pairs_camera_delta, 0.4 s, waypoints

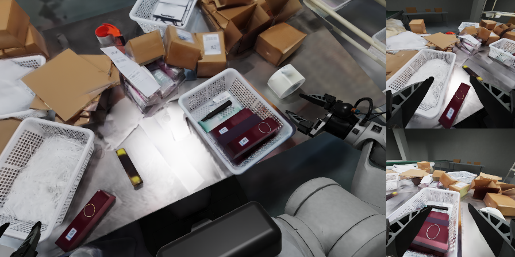R 332 -79 622, -64 -51 58, 71 -67 21, 82. L -422 239 469, -3 -53 85, 100 -4 1, 82. Camera 808, 0 -39 -92

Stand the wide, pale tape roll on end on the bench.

R: position x=+102 y=-58 z=+106 rotation rx=+6.1 ry=+25.2 rz=+3.7
